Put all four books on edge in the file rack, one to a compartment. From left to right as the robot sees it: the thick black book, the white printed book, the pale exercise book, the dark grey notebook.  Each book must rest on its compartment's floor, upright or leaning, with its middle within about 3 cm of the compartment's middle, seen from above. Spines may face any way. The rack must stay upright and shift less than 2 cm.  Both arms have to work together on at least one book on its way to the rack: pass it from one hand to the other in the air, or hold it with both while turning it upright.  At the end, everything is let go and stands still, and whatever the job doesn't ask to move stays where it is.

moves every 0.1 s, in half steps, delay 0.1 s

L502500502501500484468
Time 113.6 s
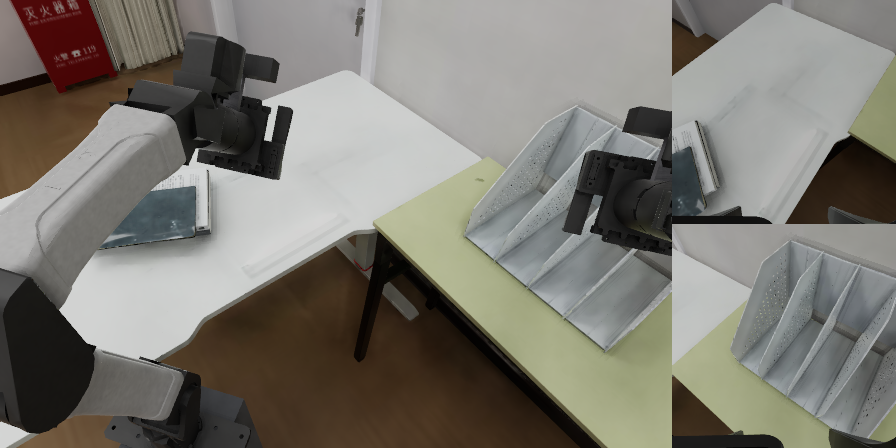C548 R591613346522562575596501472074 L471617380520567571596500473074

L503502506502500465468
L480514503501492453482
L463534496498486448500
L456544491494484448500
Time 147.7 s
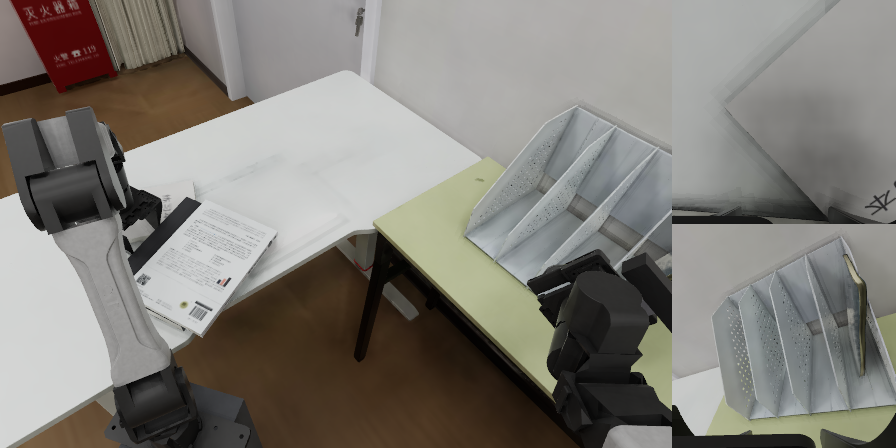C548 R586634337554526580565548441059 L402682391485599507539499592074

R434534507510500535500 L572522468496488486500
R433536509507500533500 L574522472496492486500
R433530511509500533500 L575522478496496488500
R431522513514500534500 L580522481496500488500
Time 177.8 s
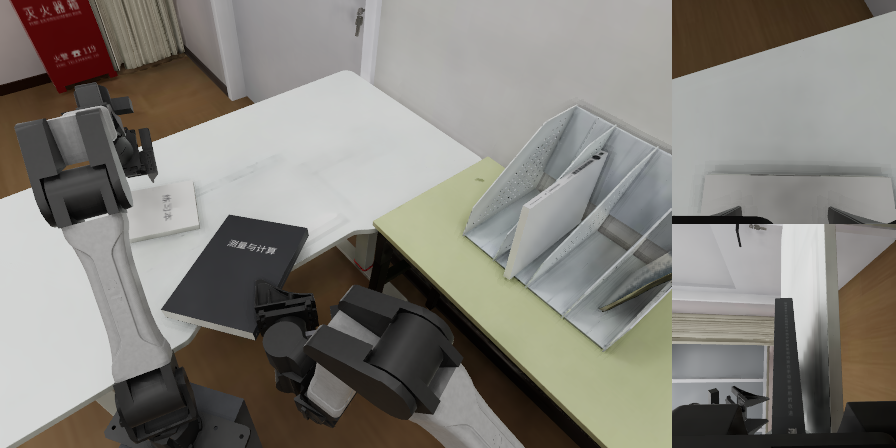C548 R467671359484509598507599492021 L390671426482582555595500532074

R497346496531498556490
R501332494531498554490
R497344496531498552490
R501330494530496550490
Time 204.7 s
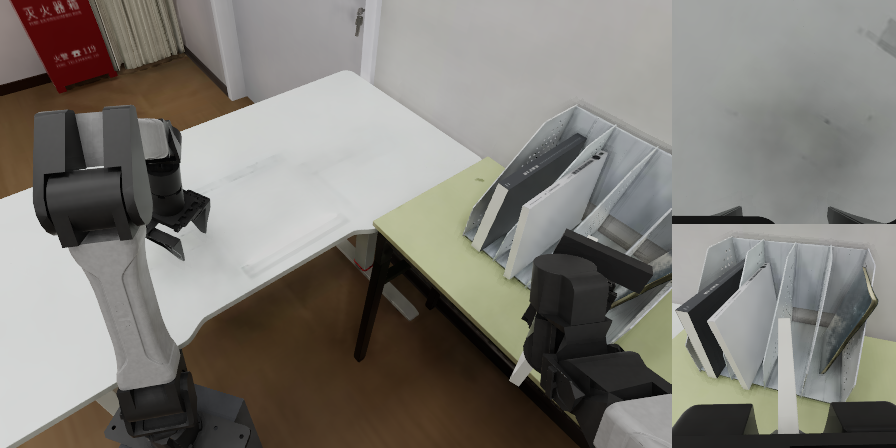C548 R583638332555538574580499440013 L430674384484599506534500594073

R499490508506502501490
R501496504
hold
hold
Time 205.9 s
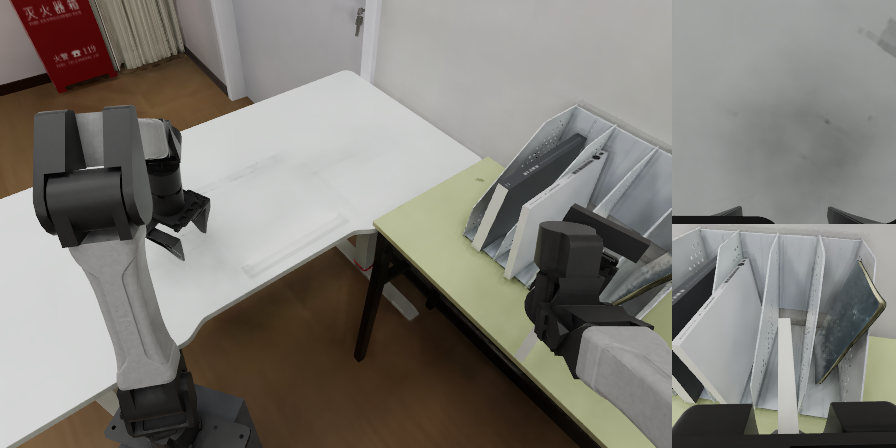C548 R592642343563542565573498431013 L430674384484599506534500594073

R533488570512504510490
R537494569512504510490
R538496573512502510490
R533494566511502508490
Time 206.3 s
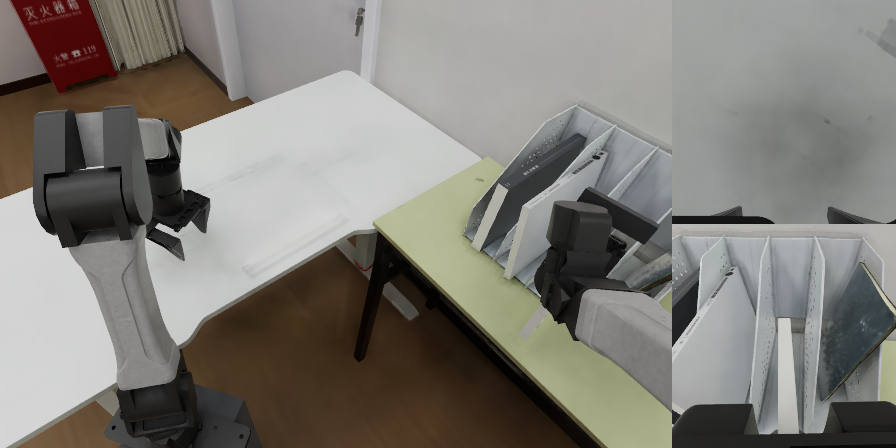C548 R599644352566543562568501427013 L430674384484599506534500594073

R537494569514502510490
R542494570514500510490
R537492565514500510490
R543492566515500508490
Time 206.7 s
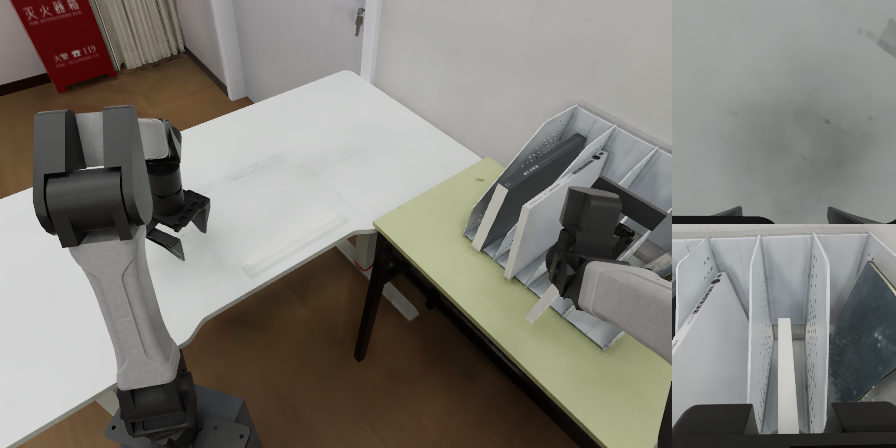C548 R607647360567544560565504424013 L430674384484599506534500594073

R545492568515500508490
R540492562513498508490
R544490562513498508490
R544490560515496508490
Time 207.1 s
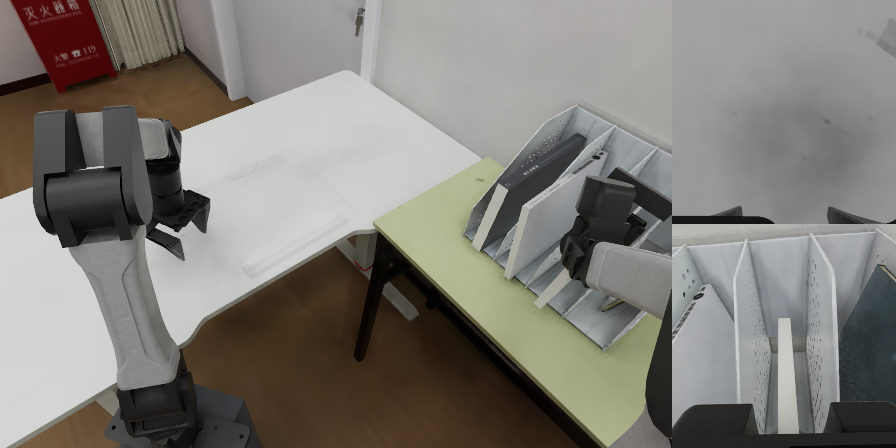C548 R615649367568544559562507422013 L430674384484599506534500594073

R546488561517498505490
R548486559517498503490
R529496542513498504490
R513504532509496503490
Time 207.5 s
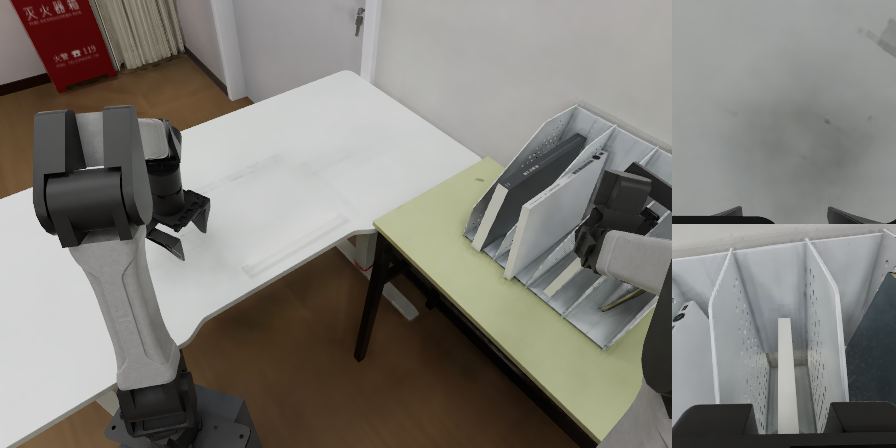C548 R624650373569543558560511421013 L430674384484599506534500594073

R499512520507494503490
R496518515503494506490
R494512513503494506490
R496506511503494504490
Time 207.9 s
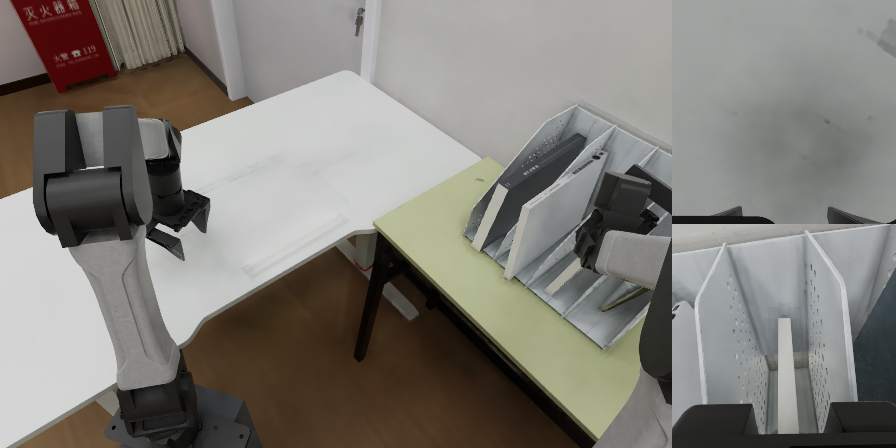C548 R625653375569543558560512421013 L430674384484599506534500594073

R494512503499498506515
R495518497495500507515
R483506481493502507515
R471498460489504508500
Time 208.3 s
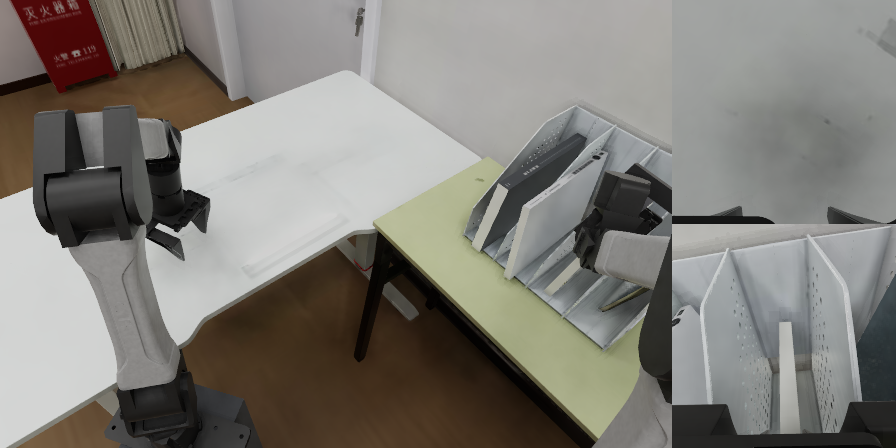C548 R625652376569542559559514421028 L430674384484599506534500594073

R449482435487504508500
R427470414487506508500
R412488407481504509500
R412514405476504512500
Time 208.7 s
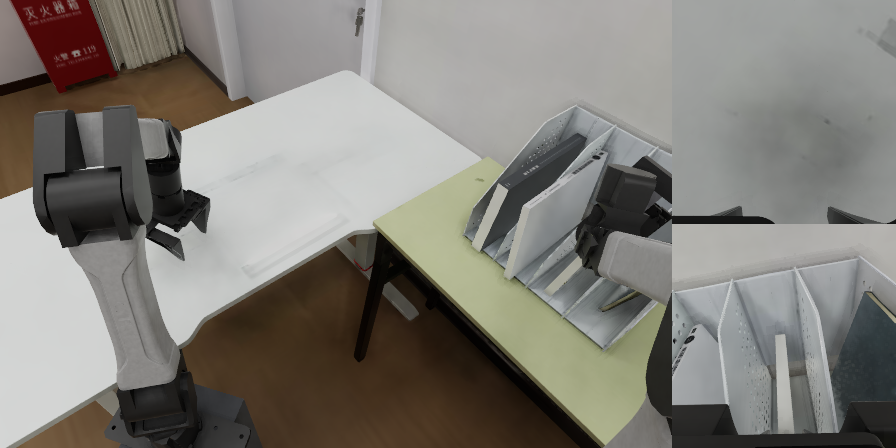C548 R622644371572538558557516419027 L430674384484599506534500594073

R419542402470504513500
R439558409468504513500
R440554406467504511500
R436544405469502509500
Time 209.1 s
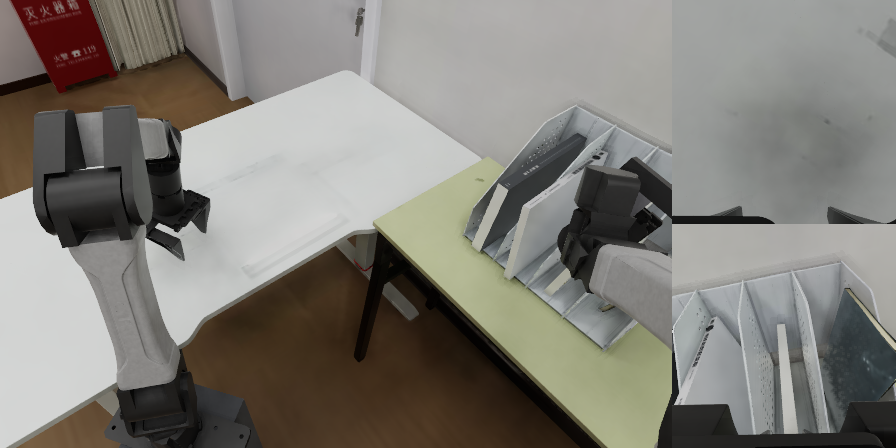C548 R610638362573539557555516418027 L430674384484599506534500594073

R429534398471502509500
R441534410473502508500
R444528414475502506500
R442528414475502506500
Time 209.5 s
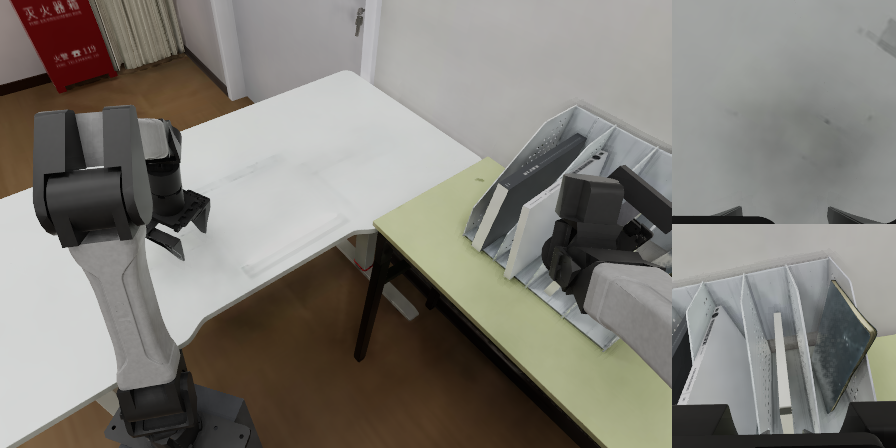C548 R601634353573540556554516418027 L430674384484599506534500594073

R435526413472500504500
R449526421474500504500
R439510437480492503500
R423490450488484504500
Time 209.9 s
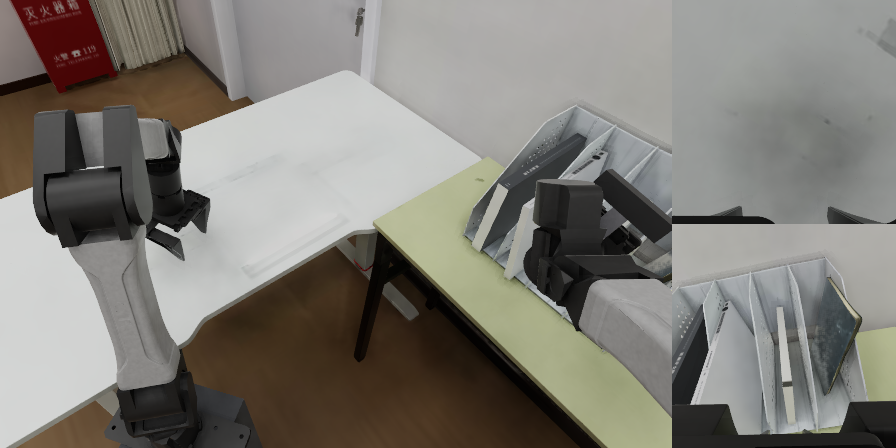C548 R591630347572540557555517418027 L430674384484599506534500594073

R437494462488484504500
R466504467488492502500
R495522470482500501500
R501534471478500500500
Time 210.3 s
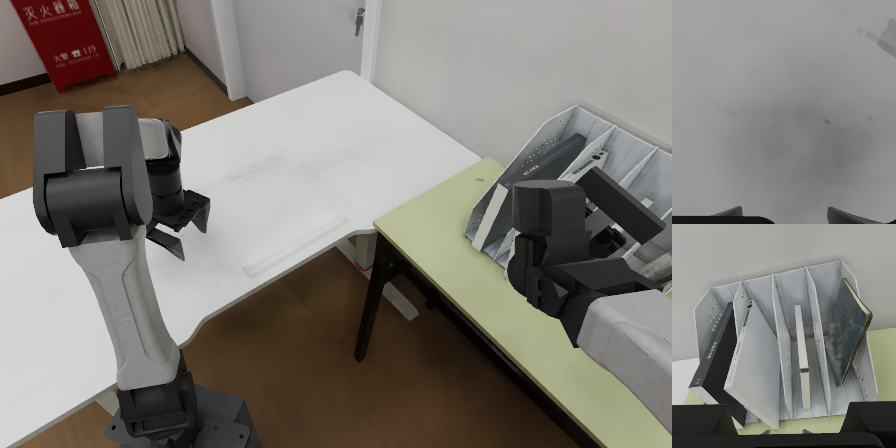C548 R582625345567538563561521423027 L430674384484599506534500594073

R502532473478500502500
R498530476480498501500
R497528478482498501500
R497526482484498501500
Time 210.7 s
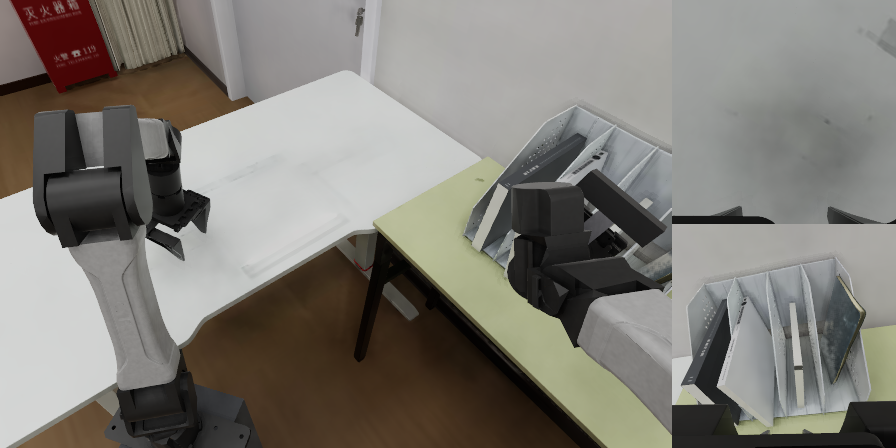C548 R583626344568540562560518422027 L430674384484599506534500594073

R498520486486498500500
R497514492490498502500
R497508496
R498504498
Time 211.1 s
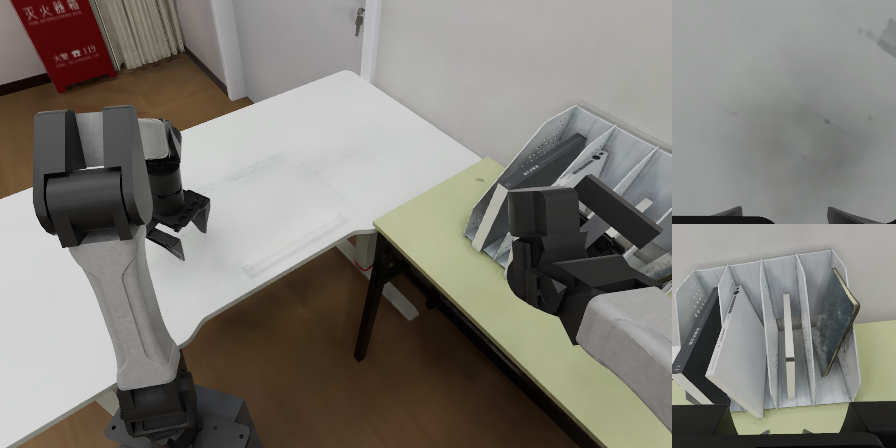C548 R583629342568543559560514421027 L430674384484599506534500594073

hold
hold
hold
hold
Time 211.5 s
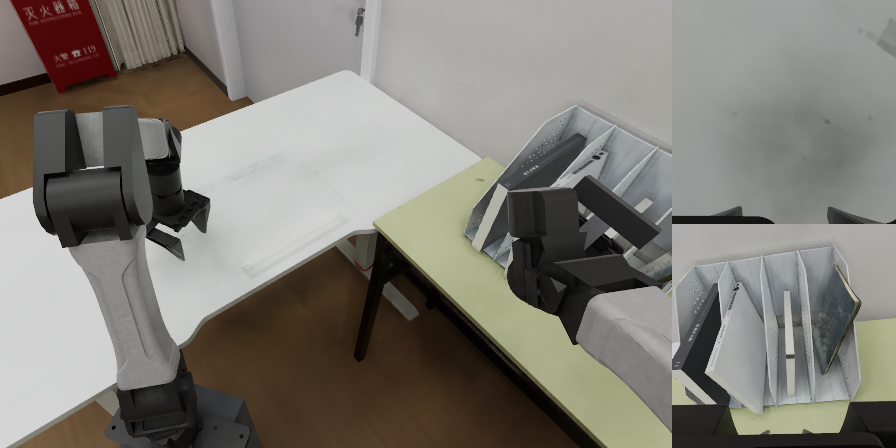C548 R583629341567544559560513421027 L430674384484599506534500594073

hold
hold
hold
hold
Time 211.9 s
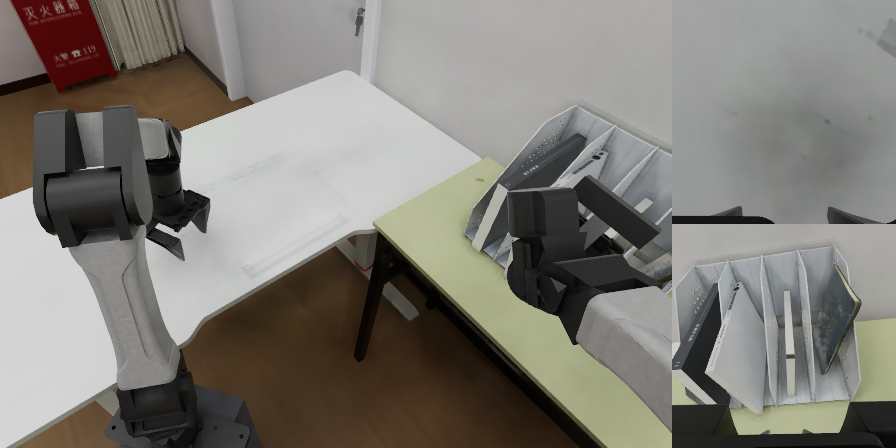C548 R583629341567544559560513421027 L430674384484599506534500594073

hold
hold
hold
hold
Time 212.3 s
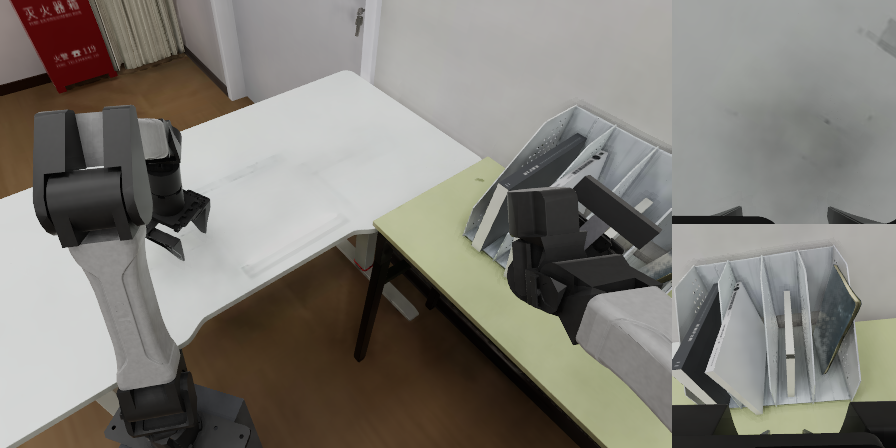C548 R583629341567544559560513421027 L430674384484599506534500594073

hold
hold
hold
hold
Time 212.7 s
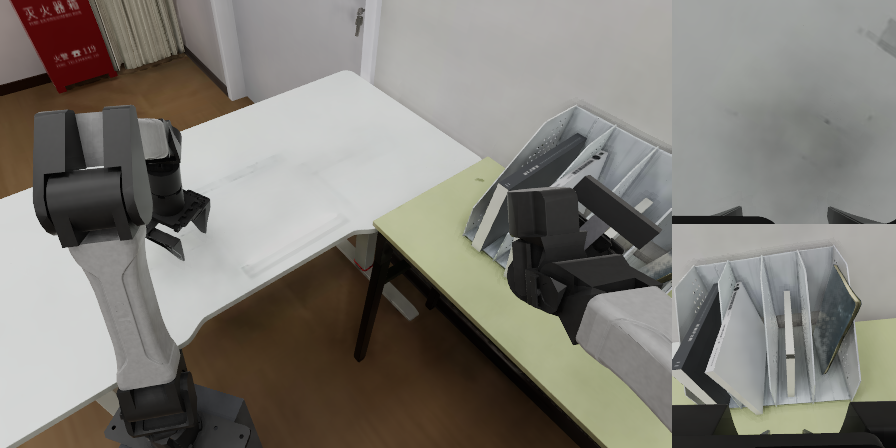C548 R583629341567544559560513421027 L430674384484599506534500594073

done
